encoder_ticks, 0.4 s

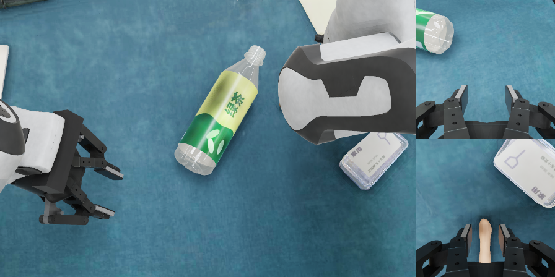R joints 3 17 4 -137 -3 154 67, 494 -185 47, -1 0 -100, -98 22 1, 32. L joints -18 7 15 -151 -56 134 104, 366 143 64, -13 -56 -82, -97 22 1, 45. Camera 156 14 838, 34 -2 -94, -5 -100 0
2081,2244,2096,485,2018,3804,2809,32,1846,2128,2223,333,1415,3573,3226,45

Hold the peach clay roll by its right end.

2082,2273,2093,488,2014,3830,2810,32,1846,2128,2223,333,1415,3573,3226,44
